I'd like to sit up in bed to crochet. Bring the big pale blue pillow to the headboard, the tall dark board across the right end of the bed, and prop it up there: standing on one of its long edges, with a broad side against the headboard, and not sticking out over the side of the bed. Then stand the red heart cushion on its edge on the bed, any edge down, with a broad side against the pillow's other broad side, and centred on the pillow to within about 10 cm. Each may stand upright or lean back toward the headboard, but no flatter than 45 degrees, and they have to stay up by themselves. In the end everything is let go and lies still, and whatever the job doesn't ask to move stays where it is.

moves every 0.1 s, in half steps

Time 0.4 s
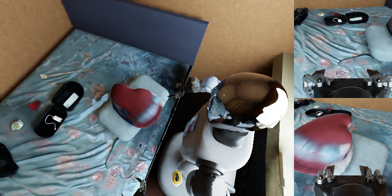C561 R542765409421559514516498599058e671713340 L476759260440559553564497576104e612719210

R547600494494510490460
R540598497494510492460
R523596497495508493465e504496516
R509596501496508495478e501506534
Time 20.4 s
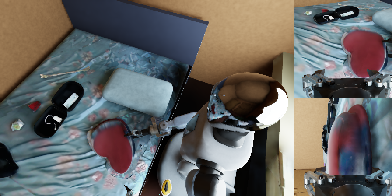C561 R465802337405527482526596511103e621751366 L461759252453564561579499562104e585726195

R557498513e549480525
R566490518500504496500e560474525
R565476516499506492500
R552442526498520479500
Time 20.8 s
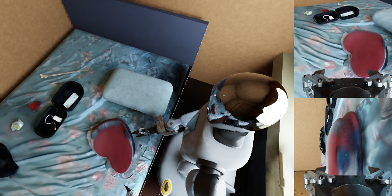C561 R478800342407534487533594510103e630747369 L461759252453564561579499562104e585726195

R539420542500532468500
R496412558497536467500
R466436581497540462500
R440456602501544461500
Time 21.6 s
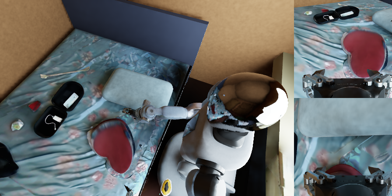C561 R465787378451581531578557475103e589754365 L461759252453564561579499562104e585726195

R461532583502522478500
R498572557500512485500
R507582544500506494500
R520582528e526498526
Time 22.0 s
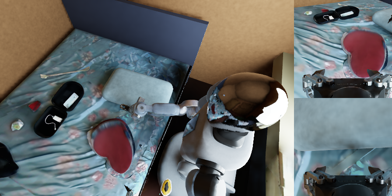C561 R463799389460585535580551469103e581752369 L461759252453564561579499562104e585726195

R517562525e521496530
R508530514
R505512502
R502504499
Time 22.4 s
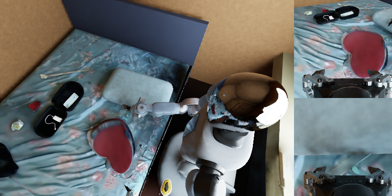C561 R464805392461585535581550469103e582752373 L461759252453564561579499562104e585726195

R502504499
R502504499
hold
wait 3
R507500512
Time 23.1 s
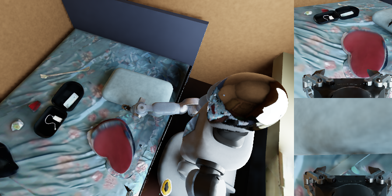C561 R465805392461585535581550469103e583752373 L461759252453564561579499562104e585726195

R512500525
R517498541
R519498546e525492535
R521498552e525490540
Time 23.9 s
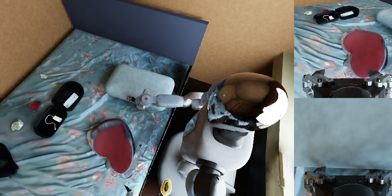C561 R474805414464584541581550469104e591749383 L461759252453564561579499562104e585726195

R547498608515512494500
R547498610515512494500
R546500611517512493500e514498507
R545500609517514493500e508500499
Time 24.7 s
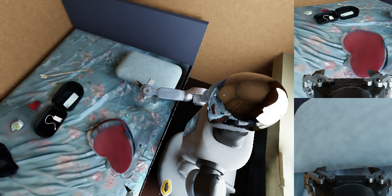C561 R492805456482572567580550467104e593747390 L461759252453564561579499562104e585726195

R543498605524518490500e474506485
R543500599522520491500
R546500600523520488500
R541500589518516491500
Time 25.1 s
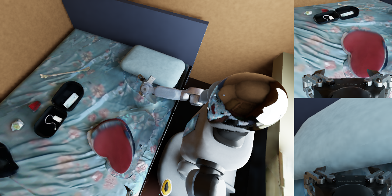C561 R499805476496561579579551465104e588747389 L461759252453564561579499562104e585726195

R535500579512512493500e475500493
R531498565507506497500e485504489
R526504548
R521504535
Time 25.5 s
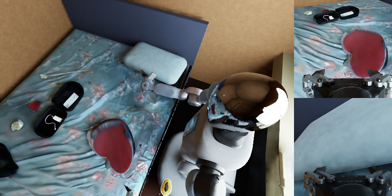C561 R504804487499558582578551465104e586746389 L461759252453564561579499562104e585726195

R519500531
R511500517
R508500508
R505498507
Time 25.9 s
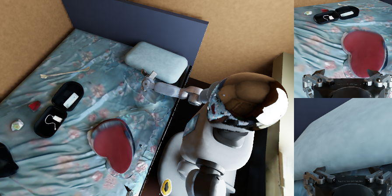C561 R505805489499558582578551465104e586746390 L461759252453564561579499562104e585726195

R505498507
R505498507
R504498505
R504498505
R504498505
R502498504
R503498507
R505498513
R506498510
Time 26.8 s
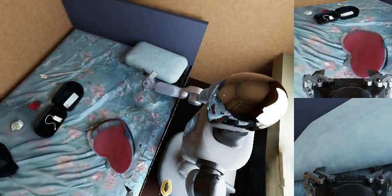C561 R506805490499558581579551465104e586746390 L461759252453564561579499562104e585726195

R508496514
R509496518
R509496516e496502495
R500500500500500500500
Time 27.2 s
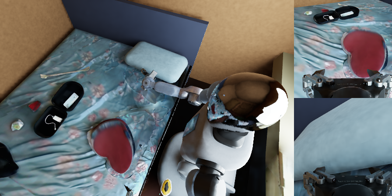C561 R506805491499558581579550465104e585746390 L461759252453564561579499562104e585726195

R500500500
hold
hold
R504508505499502481500
R506518508498504464500
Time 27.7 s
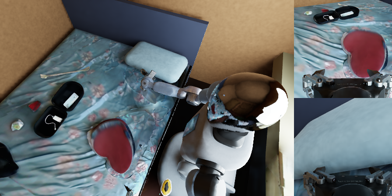C561 R505806491504559581583544464104e581744390 L461759252453564561579499562104e585726195

R509528516499504451500
R518540518498506442500
R526544522499506460500
R531542524499506481500
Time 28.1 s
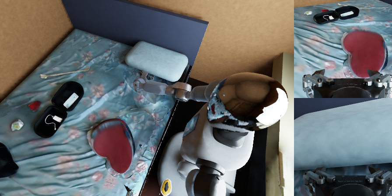C561 R507812495523555580591518462104e562737393 L461759252453564561579499562104e585726195

R524526521500502494500
R505508513
R500484511504500498500
R499464509507502497500
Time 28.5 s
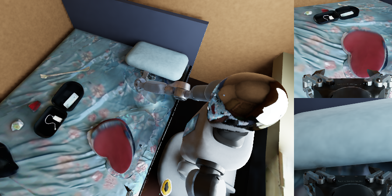C561 R510814497526554580591515460104e561735394 L461759252453564561579499562104e585726195

R494442507511500495500
R490426506513500495500
R489416509514498497500
R491408515512498497500
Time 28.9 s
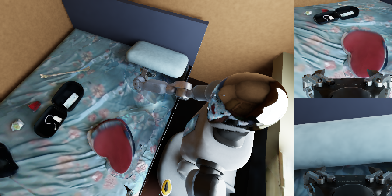C561 R511801498529548583591514460104e564736395 L461759252453564561579499562104e585726195

R497404523514498497500
R500398530514500497500
R506398541514500497500e510498509
R511398547514500497500e507500506
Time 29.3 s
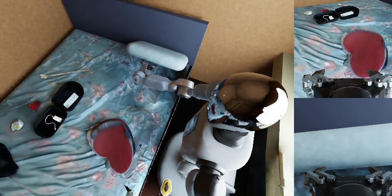C561 R513781504531539587591514461104e568735399 L461759252453564561579499562104e585726195

R518412549510502498500
R523416555510502498500
R528416568508502499500
R530420574e504486520
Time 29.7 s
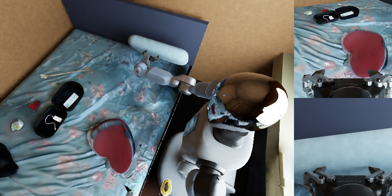C561 R518765517533533588591514461104e570732404 L461759252453564561579499562104e585726195

R530430572e499488513
R528440568
R529446570
R529452570
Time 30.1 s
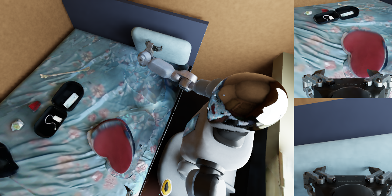C561 R524754530533533588591514461104e570729408 L461759252453564561579499562104e585726195

R523464562
R521472556e486478514
R516482543e486484508
R511490532
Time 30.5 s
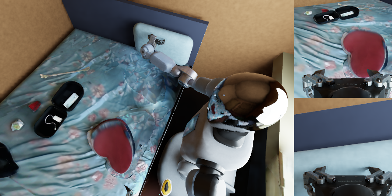C561 R529747542533533588591515461104e568724412 L461759252453564561579499562104e585726195

R505494524
R507496517
R500500506
hold
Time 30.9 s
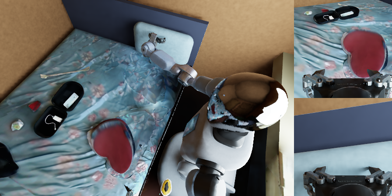C561 R530746545533533588591515461104e568722414 L461759252453564561579499562104e585726195

hold
hold
R500500504
R502498510
R501498508
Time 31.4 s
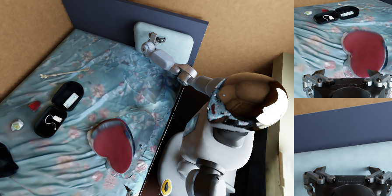C561 R531746546533534588591515461104e567721414 L461759252453564561579499562104e585726195

R500500500
R500500500
hold
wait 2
Re517484519
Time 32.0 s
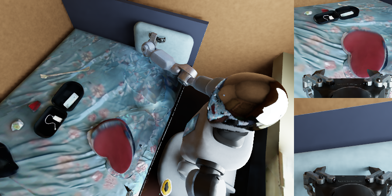C561 R531746546533534588591515461104e568720415 L461759252453564561579499562104e585726195

Re533468538
Re535458544
Re530452542
Re523446540
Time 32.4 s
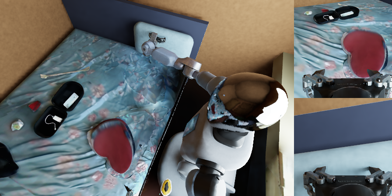C561 R531746546533534588590516460104e575712423 L461759252453564561579499562104e585726195

Re517442536
hold
hold
hold
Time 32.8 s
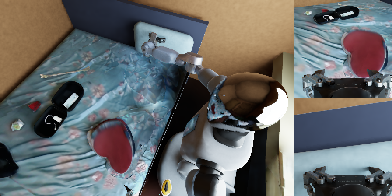C561 R531746546533534588591515461104e577706427 L461759252453564561579499562104e585726195

hold
hold
R489498479499498503500
R479498455496494506500
R459504415492486512500
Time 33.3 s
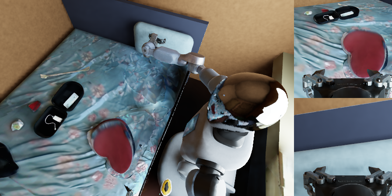C561 R530746540531537588591516462104e583707428 L461759252453564561579499562104e585726195

R444506389492480516500
R443514368488472522500
R450524358485466526500
R460524354484464528500
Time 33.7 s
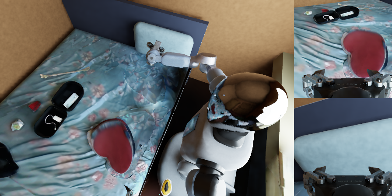C561 R522750516508548587593528476104e603706429 L461759252453564561579499562104e585726195

R460530350482464529500
R466528348482464529500
R467530347481464527500
R470530348483464527500
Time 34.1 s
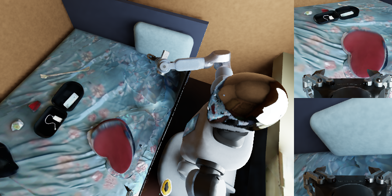C561 R515756487476557578588546493104e622699429 L461759252453564561579499562104e585726195

R472530347481464527500
R476534348480466525500
R477532349483468527500e552472485
R479538349482470525500e547504477
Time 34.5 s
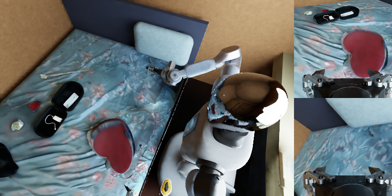C561 R509761458447558562577564507104e633692427 L461759252453564561579499562104e585726195

R480542351481472521500
R478544351482474520500
R476544352484474519500e537574448
R477548349482476520500e539588436
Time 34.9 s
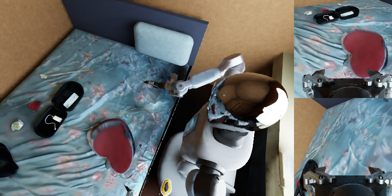C561 R504768432429554545566574513104e640699421 L461759252453564561579499562104e585726195

R477544356482478520500
R475542355484476519500
R476544356482476520500e520572433
R477546356482476520500e516572429
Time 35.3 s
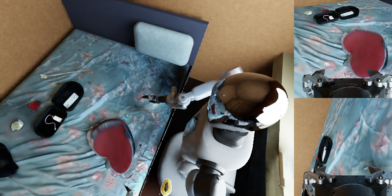C561 R497776399413544523548587515104e644715407 L461759252453564561579499562104e585726195

R479548359483478518500
R477548360483478518500
R473542360484476519500
R471552376487480516500
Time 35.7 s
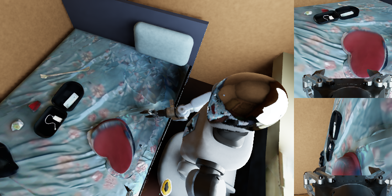C561 R491784371405532504532594512104e643728396 L461759252453564561579499562104e585726195

R467560393490484513500
R458572424494492507500
R451582449
R439560456
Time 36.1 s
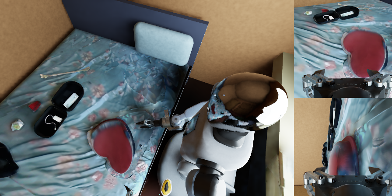C561 R482798357404528498527596510104e633740385 L461759252453564561579499562104e585726195

R433536454
R430512455
R432504456
R441500462
